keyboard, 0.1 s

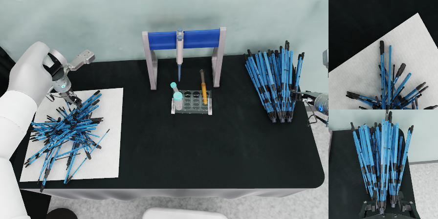R 397 694 366, 4 77 64, 100 2 -9, 40. L -429 765 399, -15 99 -2, 85 12 -51, 36. Camera 876, -8 90 42, 100 9 0

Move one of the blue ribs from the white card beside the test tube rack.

R> x1 L> f9 s1 x1
